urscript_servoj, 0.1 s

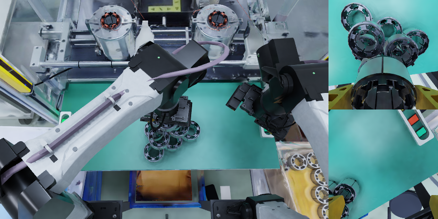R joints 5 77 69 -75 4 41, 238 -219 171, 12 -5 -99, -59 -81 -3, 90. L joints -44 101 92 -79 1 -36, 238 -2 168, 3 -4 -100, -14 -99 4, 59. Camera 52 6 722, 35 0 -94, -1 -100 0
servoj([0.0871, 1.3402, 1.1971, -1.3175, 0.0635, 0.7164]) # right
rq_move(11) # right
servoj([-0.7734, 1.7573, 1.6035, -1.3703, 0.0154, -0.6296]) # left
rq_move(95) # left

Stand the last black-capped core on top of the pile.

servoj([0.0683, 1.3160, 1.1852, -1.3081, 0.1144, 0.6785]) # right
rq_move(9) # right
servoj([-0.7768, 1.7814, 1.5909, -1.3694, 0.0148, -0.6329]) # left
rq_move(207) # left
